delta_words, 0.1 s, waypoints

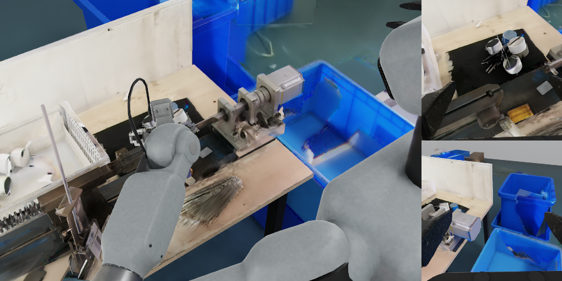R 449 685 1088, -81 27 52, 54 1 84, 100. L -122 868 870, -17 63 76, 98 0 22, 100. Camera 1077, 0 72 69, 100 0 0

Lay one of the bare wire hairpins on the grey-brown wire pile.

L left 8 down 2 away 48 tipnear 5 cw 1
